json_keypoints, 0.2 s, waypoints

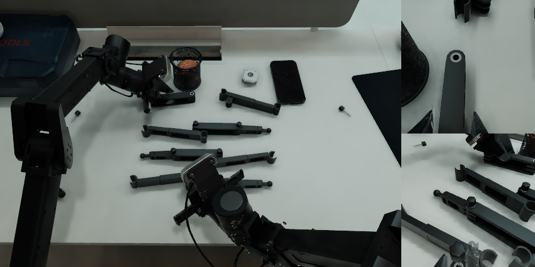R 287 32 82, 71 59 -38, 63 -77 0, 12. L 551 114 35, 14 -76 -63, -98 -18 -1, 31. Camera 11 -12 724, 52 4 -85, 6 -100 -1
{"right": {"points": [201.5, -38.1, 127.5, 276.9, 44.9, 81.8, 297.4, 19.8, 81.7]}, "left": {"points": [533.7, 205.8, 111.0, 525.6, 109.7, 35.2, 575.8, 118.8, 35.5]}}

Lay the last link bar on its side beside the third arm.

{"right": {"points": [202.5, -36.1, 119.6, 281.8, 42.4, 74.3, 294.5, 27.0, 74.3]}, "left": {"points": [535.2, 202.4, 98.1, 529.2, 107.8, 20.8, 575.8, 116.8, 20.7]}}
